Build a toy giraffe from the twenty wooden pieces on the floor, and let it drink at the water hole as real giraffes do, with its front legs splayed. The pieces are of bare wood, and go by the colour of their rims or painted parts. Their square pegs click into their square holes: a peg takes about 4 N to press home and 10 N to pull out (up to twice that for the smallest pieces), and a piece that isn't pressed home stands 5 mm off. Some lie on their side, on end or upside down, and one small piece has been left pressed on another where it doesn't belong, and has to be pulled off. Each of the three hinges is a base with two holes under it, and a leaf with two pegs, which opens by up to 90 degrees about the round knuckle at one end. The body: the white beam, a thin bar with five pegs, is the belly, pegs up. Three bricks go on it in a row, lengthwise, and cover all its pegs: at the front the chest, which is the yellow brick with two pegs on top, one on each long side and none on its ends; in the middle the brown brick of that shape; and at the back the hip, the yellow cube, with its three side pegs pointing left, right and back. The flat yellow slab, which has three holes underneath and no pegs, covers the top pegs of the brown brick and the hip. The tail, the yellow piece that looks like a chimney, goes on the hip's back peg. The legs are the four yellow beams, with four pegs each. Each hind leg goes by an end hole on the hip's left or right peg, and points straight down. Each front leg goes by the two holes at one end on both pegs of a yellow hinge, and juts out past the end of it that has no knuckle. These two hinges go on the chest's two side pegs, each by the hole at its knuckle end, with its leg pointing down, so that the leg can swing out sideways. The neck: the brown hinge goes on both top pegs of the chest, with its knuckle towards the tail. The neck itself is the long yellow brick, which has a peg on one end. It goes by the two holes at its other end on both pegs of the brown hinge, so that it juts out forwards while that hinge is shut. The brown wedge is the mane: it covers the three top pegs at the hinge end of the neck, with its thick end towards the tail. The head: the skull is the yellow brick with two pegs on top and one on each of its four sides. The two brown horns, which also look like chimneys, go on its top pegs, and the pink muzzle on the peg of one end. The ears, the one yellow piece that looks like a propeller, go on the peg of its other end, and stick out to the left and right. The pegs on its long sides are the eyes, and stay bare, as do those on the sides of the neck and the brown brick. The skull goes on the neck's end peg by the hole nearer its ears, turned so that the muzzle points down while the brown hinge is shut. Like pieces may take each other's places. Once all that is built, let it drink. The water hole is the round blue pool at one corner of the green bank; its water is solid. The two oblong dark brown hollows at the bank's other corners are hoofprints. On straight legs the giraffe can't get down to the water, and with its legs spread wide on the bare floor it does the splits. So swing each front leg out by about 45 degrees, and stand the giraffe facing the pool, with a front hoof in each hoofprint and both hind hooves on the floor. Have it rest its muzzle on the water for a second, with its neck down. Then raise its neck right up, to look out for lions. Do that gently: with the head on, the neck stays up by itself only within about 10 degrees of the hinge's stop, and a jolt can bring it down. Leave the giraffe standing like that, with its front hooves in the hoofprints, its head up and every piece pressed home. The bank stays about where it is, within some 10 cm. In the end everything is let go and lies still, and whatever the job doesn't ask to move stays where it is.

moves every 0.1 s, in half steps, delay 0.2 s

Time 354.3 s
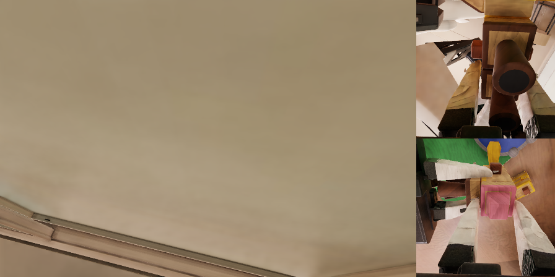C562 R520688343507600500421505561030 L520694341422515561442521421031

R494522513 L485474495505496507490
R495522515 L485476495505496507490
R495522515 L485476495505496507490
R495522515 L485476497505496505490
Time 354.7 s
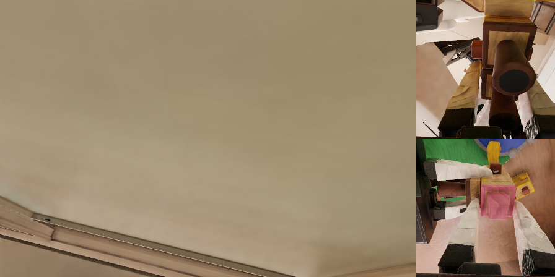C562 R520688343506600500421505560030 L520694341422515561442521421031

R495524515 L487478496505496505490
R495524517 L487480498505498505490
R495528519 L488484500505498505490
R497528519 L490486500505498503490
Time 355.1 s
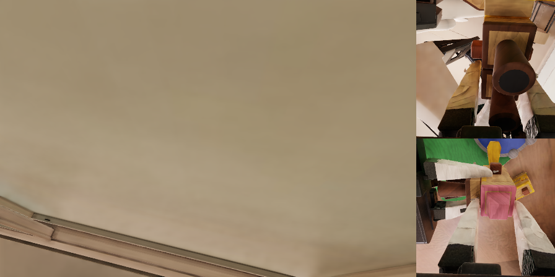C562 R519687342506600500420505560030 L520694341422514561442521421031

R497530519 L492488501
R497530519 L492488501
R499530518 L492488501
R500530520 L492488501
R499532518 L492488501
R497532519 L492488501
R499532518 L492488501
R499532518 L492488501
R498532521 L492488501
R498532521 L492488501
R500516510502500502520 L496494501502500502490
R500500500500500500520 L500500500500500500490
R500482498500500500516 L504506501
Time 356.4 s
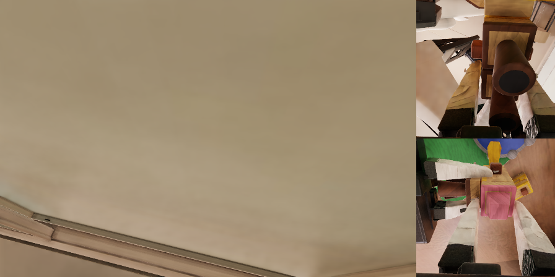C562 R519687342506600500420505560032 L520692341421513560443521421031

R500500500 L500500500500500500490
R500500500 L500500500500500500490
R502504502 L504506501
R503510506 L507514505495504497490
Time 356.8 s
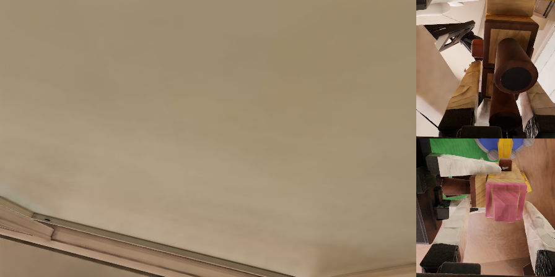C562 R519684341506600499420505559049 L516687339418505557445522419031

R505512505 L507516505495504495490
R503512506 L507516505497504494490
R503512506 L507516505495504495490
R503514507 L507516507495504495490
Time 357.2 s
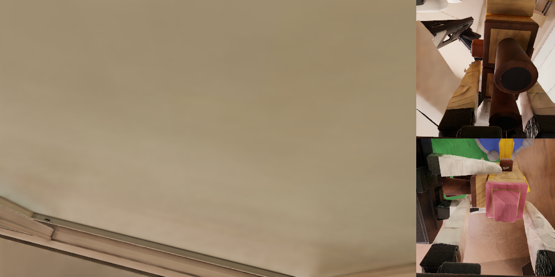C562 R518683341506600499419505559049 L516686339418504556446523419031

R503514507 L509516504495504497490
R505512505 L509516504497504496490
R503510504 L507512503
R501508506 L507510503
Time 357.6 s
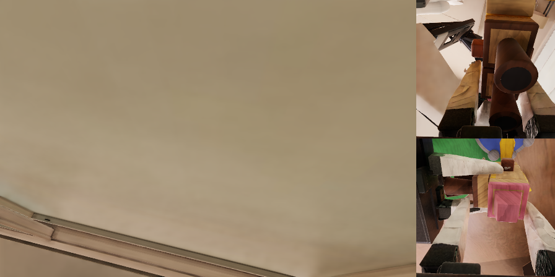C562 R519683341506600499419505559049 L516687339418505557445522419031

R501508504 L506508499
R500506502 L504506499
R498504502 L502504500
hold
